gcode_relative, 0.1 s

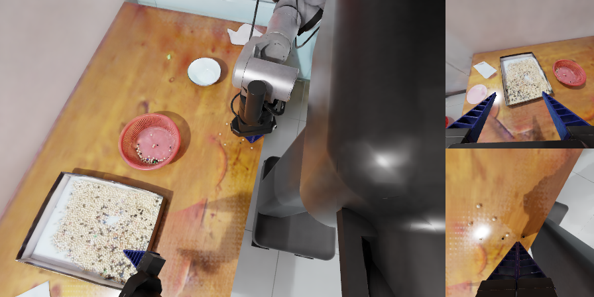R 125 -90 23, -1 0 -100, -94 -33 1, 3. L 340 315 227, 78 -22 -58, -26 -96 1, 103. Camera 159 193 689, 7 -33 -94, -98 -20 0

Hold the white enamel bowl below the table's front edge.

T1 G91 G1 X8.4 Y-10.4 Z6.4 A0.8 B-1.2 C0.8 S39.7
